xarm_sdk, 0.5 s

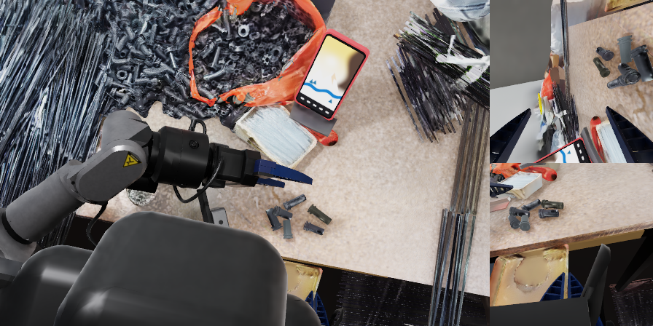R 66 -199 -15, 84 8 -53, -5 -97 -22, 4. L 256 -114 98, 4 -94 -34, -1 34 -94, 102. Camera 122 -65 1032, 15 3 -99, 20 -98 0
right.set_servo_cartesian([66.4, -199.5, -15.4, -157.7, -54.9, -21.5])
right.set_gripper_position(35)
left.set_servo_cartesian([255.5, -114.4, 98.3, -110.0, 0.5, -177.5])
left.set_gripper_position(850)

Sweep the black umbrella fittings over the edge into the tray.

right.set_servo_cartesian([74.2, -201.2, -15.7, -157.8, -54.7, -22.0])
right.set_gripper_position(0)
left.set_servo_cartesian([263.6, -168.4, 64.2, -110.1, 0.3, -174.0])
